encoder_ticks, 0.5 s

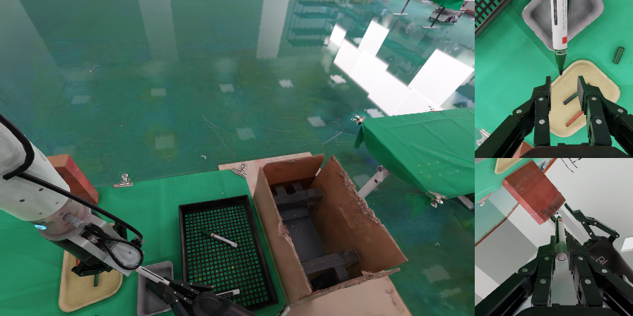R joints 33 -58 -78 54 28 -58 133, 339 49 206, 58 81 -9, -57 47 68, 13. L joints -113 72 100 -67 87 79 -11, 415 161 203, 1 0 -100, -81 59 -1, 30. Camera 221 -57 778, 63 -18 -75, -19 -98 7
2421,1390,1164,2665,2364,1394,3561,13,758,2871,3185,1289,3036,2946,1923,30

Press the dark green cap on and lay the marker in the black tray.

2390,1382,1252,2662,2275,1409,3177,0,842,2776,3181,1321,3026,2896,2100,30
